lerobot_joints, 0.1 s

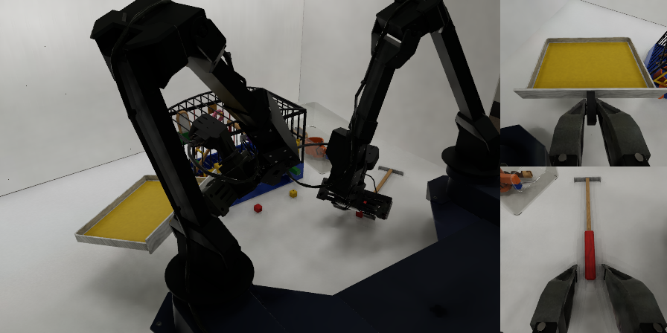R joints 69 32 46 141 -57 -11, 163 -174 19, 31 -66 -68, -91 -42 -1, 35. L joints -74 -18 67 49 69 -137, 169 222 169, 62 39 -68, 54 -84 0, 12. Camera -485 553 668, 72 -48 -50, -56 -83 0
{"right_j1.pos": 68.6, "right_j2.pos": 31.8, "right_j3.pos": 45.6, "right_j4.pos": 141.2, "right_j5.pos": -57.3, "right_j6.pos": -10.7, "right_grip.pos": 51, "left_j1.pos": -74.3, "left_j2.pos": -18.2, "left_j3.pos": 66.6, "left_j4.pos": 48.8, "left_j5.pos": 68.8, "left_j6.pos": -137.3, "left_grip.pos": 17}

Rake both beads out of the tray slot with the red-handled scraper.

{"right_j1.pos": 69.6, "right_j2.pos": 28.6, "right_j3.pos": 45.8, "right_j4.pos": 142.7, "right_j5.pos": -59.5, "right_j6.pos": -12.2, "right_grip.pos": 52, "left_j1.pos": -74.3, "left_j2.pos": -18.2, "left_j3.pos": 66.6, "left_j4.pos": 48.8, "left_j5.pos": 68.8, "left_j6.pos": -137.3, "left_grip.pos": 0}
